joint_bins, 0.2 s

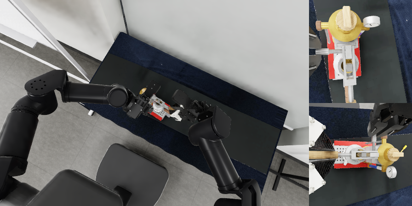R joints -56 -39 63 -98 -8 53 61, 500 -71 209, 6 41 -91, 99 -12 1, 18. L joints -70 31 -94 -92 130 29 65, 458 57 210, 27 -3 -96, -18 -98 -2, 11. Camera 273 -83 1174, 22 12 -97, 45 -89 -1

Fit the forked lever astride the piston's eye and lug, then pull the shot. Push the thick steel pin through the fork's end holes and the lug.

128 128 128 128 128 128 128 0 127 127 128 130 128 129 127 0
